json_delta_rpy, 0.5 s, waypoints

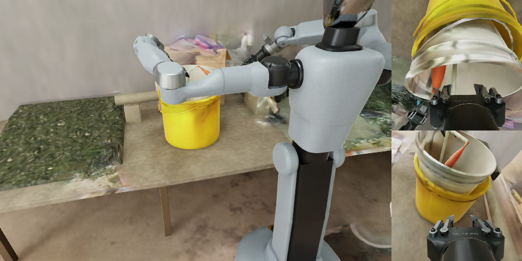R 558 123 335, 23 70 -68, 94 2 33, 36. L 498 452 367, 50 -60 -62, 78 63 1, 54. Camera -786 654 809, 84 -17 -51, -21 -98 -1

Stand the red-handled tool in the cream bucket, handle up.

{"right": {"position": {"x": 0.7, "y": -0.5, "z": 0.5}, "rotation": {"roll": -0.2, "pitch": 0.0, "yaw": -0.2}}, "left": {"position": {"x": -38.8, "y": 49.0, "z": 62.0}, "rotation": {"roll": -0.1, "pitch": -0.4, "yaw": 0.4}, "grip": 0.54}}
